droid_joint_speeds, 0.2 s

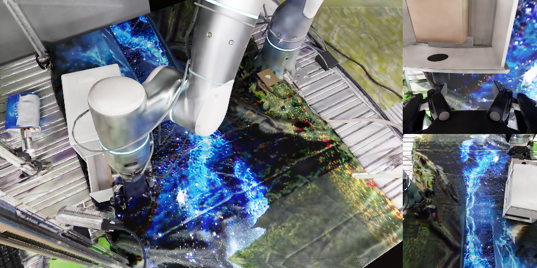R joints 23 -40 6 102 0 63 126, 658 252 62, 15 16 -98, -98 17 -12, 72. Camera 614 504 895, -24 -39 -89, -88 47 3

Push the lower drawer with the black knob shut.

[0.11, 0.04, -0.15, -0.02, -0.13, -0.24, 0.14, 0.24]
